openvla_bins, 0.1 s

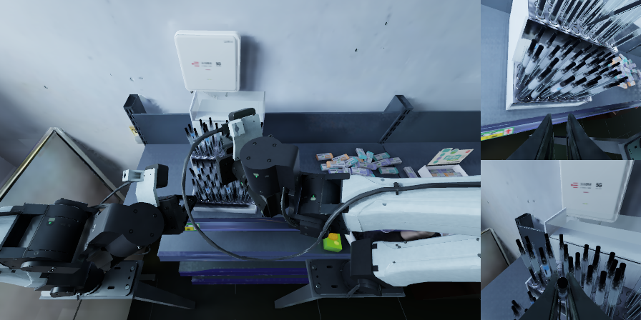R -32 -43 442, -47 -58 67, 88 -34 33, 9. L -116 91 461, 47 -23 85, 84 -19 -51, 16. Camera 576, 0 -61 -79

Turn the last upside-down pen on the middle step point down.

128 128 128 128 128 128 0 128 129 129 129 127 129 40
